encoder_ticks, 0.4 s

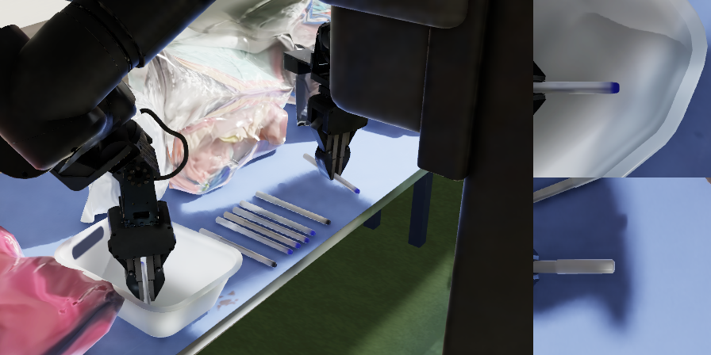R joints 9 -48 50 -127 -109 11 -78, 156 -124 53, 2 8 -100, -33 -94 -8, 8. L joints -20 62 -64 -118 83 63 36, 200 251 18, 4 -3 -100, -64 -77 0, 8. Camera -499 881 724, 53 -68 -50, -79 -62 0
2146,1507,2612,601,811,2176,1162,8,1818,2756,1321,707,2987,2764,2454,8

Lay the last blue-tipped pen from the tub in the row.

2039,1614,2677,688,816,2279,1117,0,1818,2758,1321,708,2988,2762,2449,0
